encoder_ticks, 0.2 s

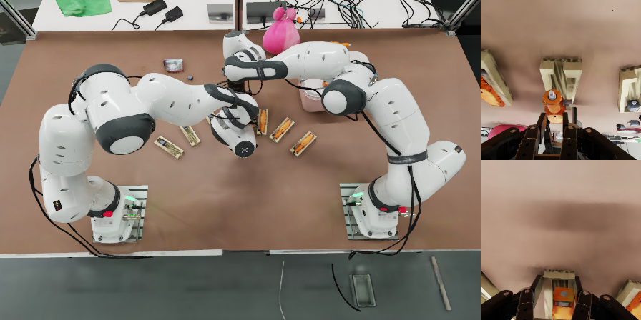R joints 34 62 20 -60 -6 106 45, 453 19 21, -32 -3 -95, 7 -100 1, 45. L joints -69 34 4 -115 83 136 39, 391 8 58, 77 2 -63, -5 100 -4, 24. Camera -233 21 1052, 38 -1 -93, -2 -100 0
2437,2753,2273,1370,1977,3258,2557,45,1264,2432,2094,741,2992,3592,2488,24

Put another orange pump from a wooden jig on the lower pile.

2439,2755,2274,1374,1978,3255,2558,10,1268,2416,2087,727,2965,3586,2521,0
